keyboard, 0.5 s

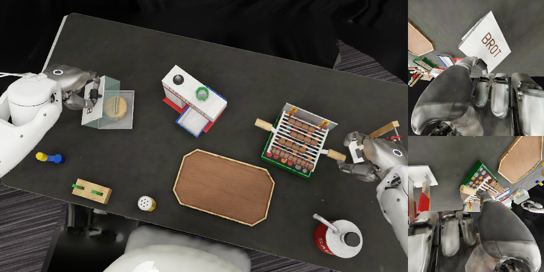R 363 834 180, -31 94 15, -43 0 -90, 41, tips -45 -76 201, -41 -125 201, -17 -80 100, 3 -81 93, 21 -87 83. L -298 840 346, 18 98 1, 0 -1 100, 24, tips -34 86 197, -33 120 198, -12 80 100, 7 81 93, 26 87 83. Camera 972, 0 96 26, 100 0 0

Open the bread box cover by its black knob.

R> z3 L> a25 r1 x24
